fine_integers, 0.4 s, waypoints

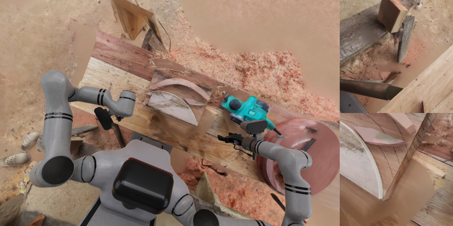R 245 -320 164, -14 26 -95, 47 -83 -30, 62. L 119 253 94, -37 33 -87, 66 76 1, 64. Camera 313 14 908, -9 -4 -99, 39 -92 0
24498,-31997,16402,-27495,-7308,1009,6230,11889,25288,9394,-9221,-24773,-2581,6357

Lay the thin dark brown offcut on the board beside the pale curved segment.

24498,-31998,16402,-27490,-7315,1013,6248,11830,25200,2234,-9255,-24749,-2525,6400
